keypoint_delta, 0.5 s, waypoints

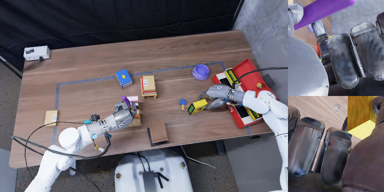R 322 960 421, -22 97 -11, 37 -2 -93, 28, tips -52 -147 238, -49 -184 239, -25 -147 137, -3 -149 134, 15 -155 126. L -74 809 355, 8 25 96, 93 -38 2, 13, tips -66 156 224, -70 181 226, -35 153 129, -16 156 127, 5 164 120. Camera 1038, 0 90 44, 100 0 0

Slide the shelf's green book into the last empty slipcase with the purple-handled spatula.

R499498508512500470498502525t500500500i500501500 L500500500487505500512495500t500500500i500500500
